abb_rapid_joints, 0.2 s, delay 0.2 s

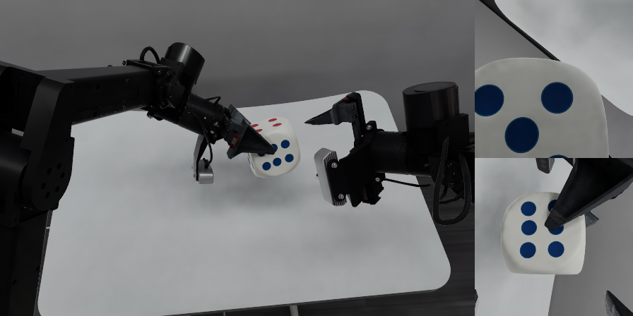R joints 16 78 34 5 -29 -94, 322 -130 188, 51 66 -56, 59 21 78, 83. L joints -26 133 95 -30 60 -156, 375 -49 142, -23 -86 -45, 79 11 -60, 73. Camera -33 32 714, 55 -5 -83, -10 -100 0
T_ROB_R: MoveAbsJ [16.4,77.9,33.7,5.2,-29.4,-94.2], vmax, fine, tool0;
T_ROB_R: g_MoveTo 83.2;
T_ROB_L: MoveAbsJ [-25.8,132.5,95.4,-30.3,59.9,-155.5], vmax, fine, tool0;
T_ROB_L: g_MoveTo 72.9;

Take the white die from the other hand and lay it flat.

T_ROB_R: MoveAbsJ [16.2,78.9,33.8,6.2,-30.1,-94.2], vmax, fine, tool0;
T_ROB_L: MoveAbsJ [-25.9,132.5,95.5,-30.4,60.3,-155.4], vmax, fine, tool0;
T_ROB_L: g_MoveTo 31.9;
